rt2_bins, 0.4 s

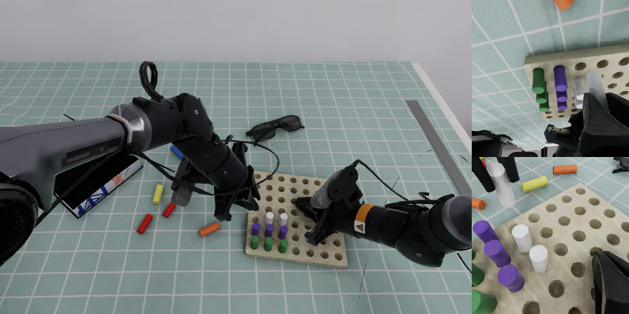R 331 -114 25, 58 60 -55, 71 -70 -1, 0. L 309 -8 76, -7 -50 -86, 97 -22 4, 12. Camera 25 32 554, 63 -2 -78, -2 -100 2

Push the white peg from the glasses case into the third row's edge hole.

0 128 128 128 128 128 128 255 125 125 122 128 128 128 255
